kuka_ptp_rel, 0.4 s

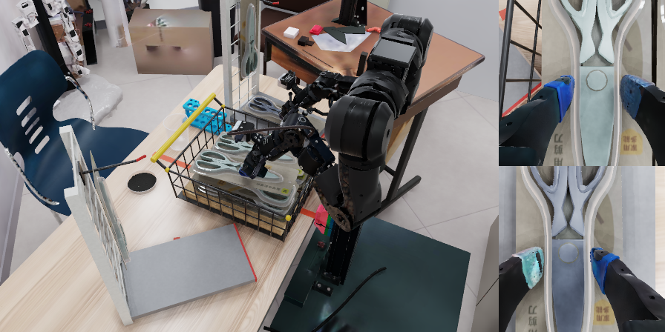R joints -3 25 3 78 24 1 -38, 310 -287 64, 60 -8 -80, -12 -99 0, 38. L joints 6 3 29 114 19 33 75, 267 64 161, 59 8 -80, 13 -99 -1, 38. Camera -96 742 965, 32 -62 -72, -89 -46 0

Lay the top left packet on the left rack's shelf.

R: GRIP(14.1)
L: PTP_REL {A1 -1.44, A2 0.71, A3 0.20, A4 2.26, A5 2.59, A6 -1.13, A7 4.64}
L: GRIP(13.5)
